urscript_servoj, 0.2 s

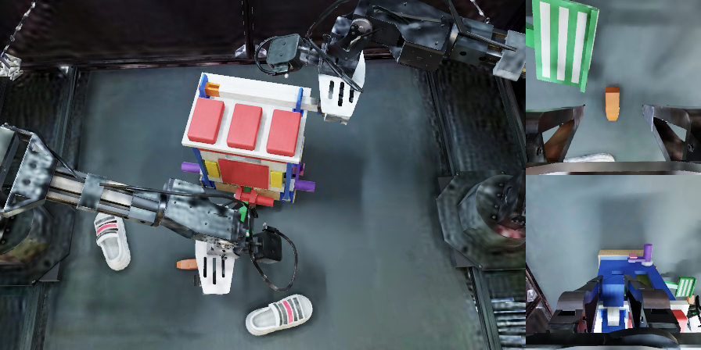R joints -25 -3 4 1 83 -12, 144 -137 236, 2 8 -100, -98 21 0, 23. L joints -8 24 5 -3 76 -10, -68 101 52, -1 27 -96, -100 -2 0, 59. Camera -231 -17 837, 39 0 -92, -3 -100 -1
servoj([-0.4361, -0.0484, 0.0673, 0.0223, 1.4477, -0.2095]) # right
rq_move(158) # right
servoj([-0.1391, 0.4219, 0.0858, -0.0609, 1.3295, -0.1674]) # left
rq_move(11) # left

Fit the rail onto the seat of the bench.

servoj([-0.4240, -0.0299, 0.0271, 0.0224, 1.4497, -0.2084]) # right
rq_move(255) # right
servoj([-0.1264, 0.4339, 0.0899, -0.0476, 1.3311, -0.1792]) # left
rq_move(8) # left
